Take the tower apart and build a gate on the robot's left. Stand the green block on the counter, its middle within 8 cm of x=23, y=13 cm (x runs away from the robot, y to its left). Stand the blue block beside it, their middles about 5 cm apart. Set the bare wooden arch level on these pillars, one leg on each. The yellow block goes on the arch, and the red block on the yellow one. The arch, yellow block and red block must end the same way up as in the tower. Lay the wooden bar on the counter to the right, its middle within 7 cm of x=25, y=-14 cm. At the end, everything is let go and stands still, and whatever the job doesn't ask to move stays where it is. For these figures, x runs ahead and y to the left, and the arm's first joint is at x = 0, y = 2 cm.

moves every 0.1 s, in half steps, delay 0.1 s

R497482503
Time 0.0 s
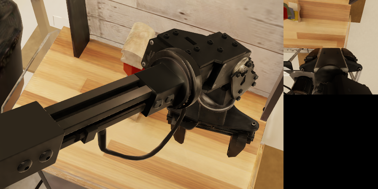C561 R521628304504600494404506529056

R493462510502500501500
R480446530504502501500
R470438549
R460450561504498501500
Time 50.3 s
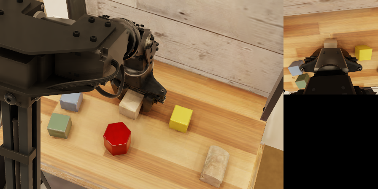C561 R498661336500600501410500544035

R500500500500500500471
R500498500500500500471
R502500501500500500471
R502482501
R500462500
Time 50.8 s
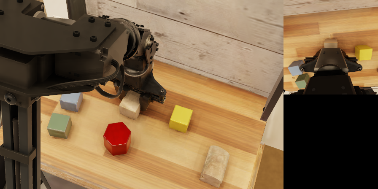C561 R498661336500600501410500544030

R488442498500494500490
R479426500502490499490
R458436493504490499490
R440454490504490499490
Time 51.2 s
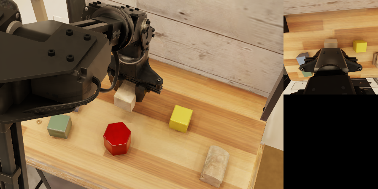C561 R495651335500600501409499542030

R443466489500492500490
R439478488500492500490
R436490485502492499490
R440494486501492498490
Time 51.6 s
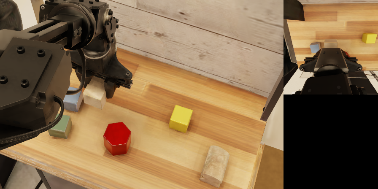C561 R483646332499600500407499536030

R450500491502492499490
R462504495504492499490
R470506495502494501490
R480504498
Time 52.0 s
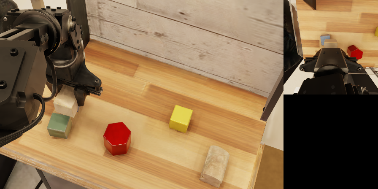C561 R474647330499600500405499532030

R488508498502496499490
R490512497
R490512499500496500490
R492512500
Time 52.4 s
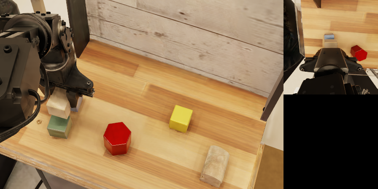C561 R471648330499600501404499529030

R496514499500496500490
R498514499
R498512499
R498506499
